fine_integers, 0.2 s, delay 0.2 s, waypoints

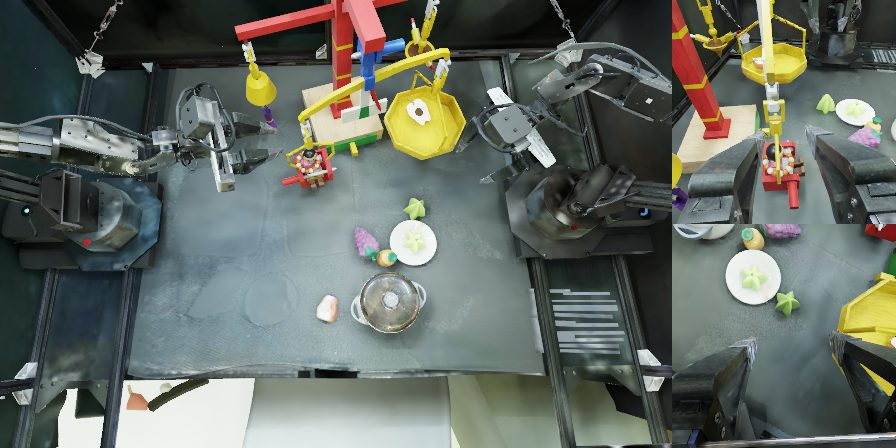R 44 -252 192, -22 51 -83, 85 51 9, 61. L 82 101 219, 24 -94 -25, -97 -25 0, 32. Camera -257 -3 828, 29 0 -96, -2 -100 0
4408,-25185,19178,-12654,-23045,-4948,6137,8192,10057,21859,15957,-12452,12410,3211

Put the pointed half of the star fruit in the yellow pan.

2810,-23937,17967,-12371,-25194,-3991,6136,8139,10024,21872,15907,-12574,12354,3190
